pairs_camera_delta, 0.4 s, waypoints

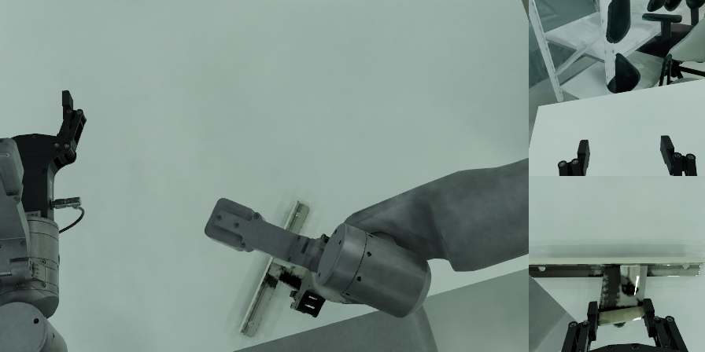R 51 117 971, -18 13 97, 36 -91 19, 43. L -246 -70 870, -12 -88 45, 99 -12 3, 71. Camera 1022, 0 -20 -98

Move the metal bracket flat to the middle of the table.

R: position x=-4 y=-11 z=-16 rotation rx=+0.6 ry=-0.5 rz=+0.0 grip=-43
